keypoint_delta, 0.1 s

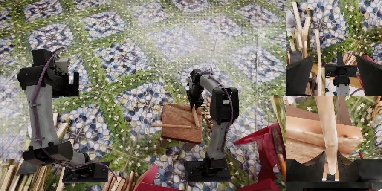R 322 937 498, 1 100 -6, 100 -1 9, 24. L -329 644 405, -1 89 46, 100 0 3, 87. Camera 1217, 1 85 53, 100 -1 0

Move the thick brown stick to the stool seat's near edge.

R497476493505500509495500514 L500500500
